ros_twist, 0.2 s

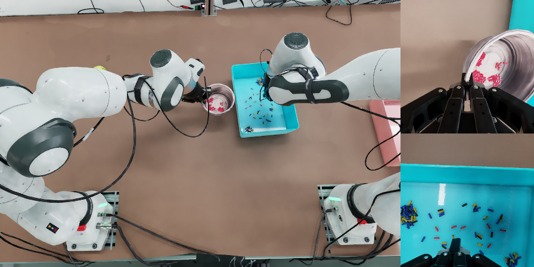R 445 -224 95, -1 0 -100, -100 -9 1, 2. L 418 47 113, 2 -35 -94, 6 -93 35, 6. Camera -20 55 1069, 30 1 -96, -3 -100 -2

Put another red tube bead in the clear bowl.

right_twist: {linear: {x: -0.008, y: 0.180, z: 0.170}, angular: {x: 0.32, y: -0.01, z: 0.04}}
right_gripper: {position: 0.000}
left_twist: {linear: {x: 0.000, y: 0.000, z: 0.000}, angular: {x: 0.00, y: 0.00, z: 0.00}}
left_gripper: {position: 0.000}
